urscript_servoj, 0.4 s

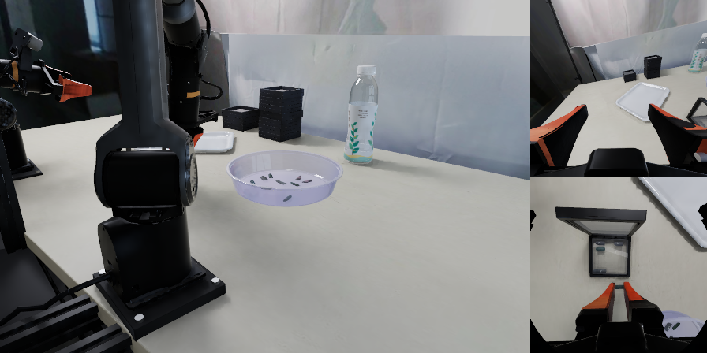R joints 51 104 -60 15 43 -55, 227 -23 58, 1 22 -97, 100 0 1, 17. L joints -2 0 -1 3 16 6, 170 294 177, 98 3 -21, -1 -98 -17, 100. Camera -194 -637 289, 69 63 -36, 67 -74 0
servoj([0.8949, 1.8088, -1.0437, 0.2567, 0.7456, -0.9638]) # right
rq_move(210) # right
servoj([-0.0292, 0.0053, -0.0132, 0.0496, 0.2745, 0.1042]) # left
rq_move(0) # left

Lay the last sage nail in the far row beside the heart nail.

servoj([0.9779, 1.9156, -1.1078, 0.2876, 0.6585, -0.8638]) # right
rq_move(221) # right
